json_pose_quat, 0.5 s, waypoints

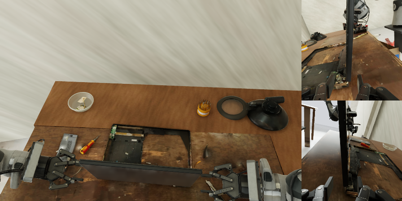R 346 -208 70, 17 95 -26, 96 -10 24, 48. L 380 214 67, 1 -96 -27, -97 6 -23, 46. Camera 3 -26 839, 69 0 -73, 1 -100 1
{"right": {"position": [0.346, -0.208, 0.070], "rotation": [0.329, -0.537, -0.583, -0.513], "gripper": 0.048}, "left": {"position": [0.380, 0.214, 0.067], "rotation": [0.370, 0.494, -0.626, 0.476], "gripper": 0.046}}

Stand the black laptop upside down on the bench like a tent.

{"right": {"position": [0.354, -0.153, 0.049], "rotation": [0.335, -0.520, -0.593, -0.515]}, "left": {"position": [0.376, 0.158, 0.056], "rotation": [0.368, 0.477, -0.630, 0.490]}}
